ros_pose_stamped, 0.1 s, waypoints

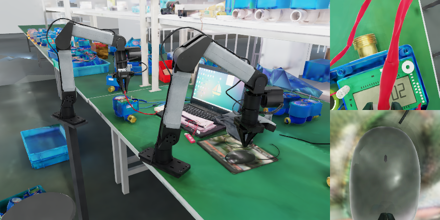R 218 -522 72, -1 2 -100, -58 -81 -1, 0. L 191 94 156, -23 -35 -91, -86 51 2, 12. Camera -626 -832 544, 72 59 -37, 64 -77 0
right_pose: {position: {x: 0.2180, y: -0.5218, z: 0.0723}, orientation: {x: -0.952, y: 0.307, z: 0.008, w: 0.005}}
right_gripper: {position: 0.0000}
left_pose: {position: {x: 0.1914, y: 0.0936, z: 0.1557}, orientation: {x: 0.483, y: -0.849, z: 0.100, w: 0.192}}
left_gripper: {position: 0.0118}

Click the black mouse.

right_pose: {position: {x: 0.2183, y: -0.5218, z: 0.0729}, orientation: {x: -0.952, y: 0.305, z: 0.006, w: 0.007}}
left_pose: {position: {x: 0.1831, y: 0.0840, z: 0.1515}, orientation: {x: 0.468, y: -0.839, z: 0.130, w: 0.246}}
left_gripper: {position: 0.0000}
